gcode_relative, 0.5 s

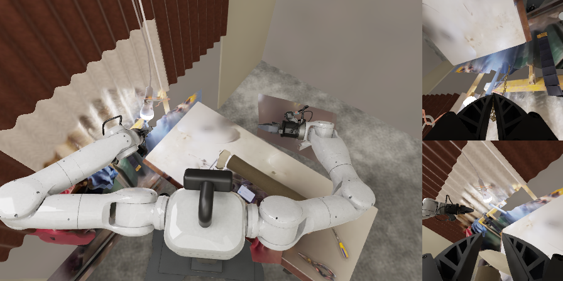R 435 -199 329, 15 98 -14, 65 -20 -73, 27. L 367 316 310, 57 4 -82, -48 82 -30, 10. Camera -153 -18 1274, 47 3 -88, 8 -100 1

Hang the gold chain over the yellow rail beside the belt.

T1 G91 G1 X0.0 Y0.0 Z0.0 A0.0 B0.0 C0.0 S27.4
T2 G91 G1 X-41.4 Y106.6 Z1.2 A9.0 B4.1 C14.2 S0.0
